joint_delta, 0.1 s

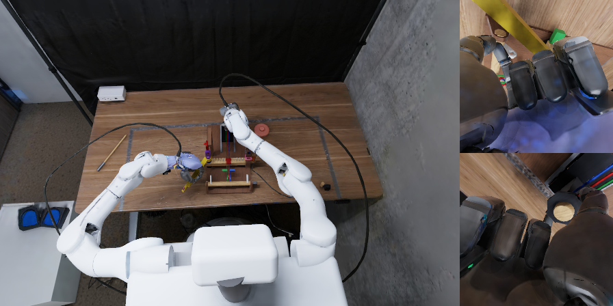R joints 0 -12 -64 -64 -52 -24 46, 719 -15 107, 1 -26 -97, -100 1 -1, 48, tips -66 -138 238, -64 -198 238, -27 -148 136, -6 -149 133, 15 -156 127. L joints 42 68 26 -119 17 -20 -45, 400 135 133, -25 -4 -97, 82 -54 -19, 0, tips -45 169 221, -48 175 224, -23 156 128, -5 159 123, 14 165 116. Camera -113 17 1304, 48 -2 -87, -4 -100 0

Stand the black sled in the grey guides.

R498503499508501502494452t500500500m500500500 Lt500500500i500500500r500500500
